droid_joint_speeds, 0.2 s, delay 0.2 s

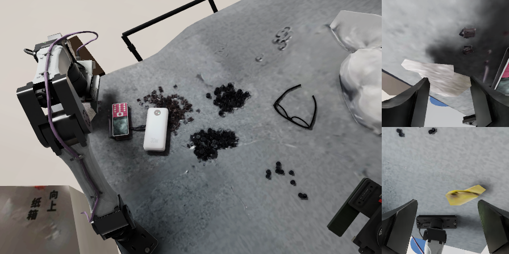R joints -11 86 111 -88 -5 -10, 274 -223 313, 46 -1 -89, 0 -100 1, 87. L joints 60 129 105 -65 1 21, 196 535 41, 3 1 -100, 63 -77 1, 56. Camera 69 -4 814, 34 26 -90, 62 -79 0

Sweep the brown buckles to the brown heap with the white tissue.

[0.00, 0.00, 0.00, 0.00, 0.00, 0.00, 0.00, -0.07, 0.17, 0.08, 0.07, 0.01, 0.05, 0.43]
